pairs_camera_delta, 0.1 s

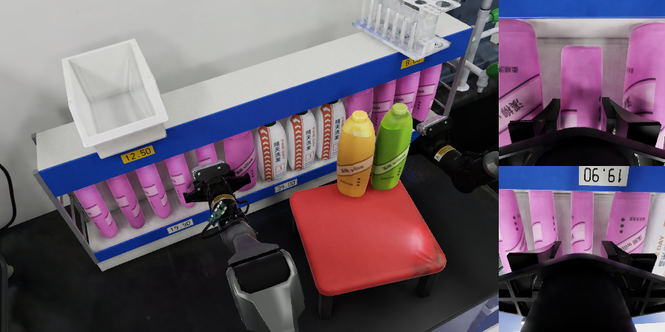R 408 -101 1085, -44 -57 69, -89 39 -24, 55. L -97 14 1027, -29 -53 80, -94 30 -14, 45. Camera 905, -10 -70 -71

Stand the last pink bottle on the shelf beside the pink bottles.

R: position x=+0 y=+0 z=+0 grip=-1 | L: position x=-3 y=-4 z=+8 rotation rx=+6.2 ry=-2.1 rz=+1.1 grip=-11
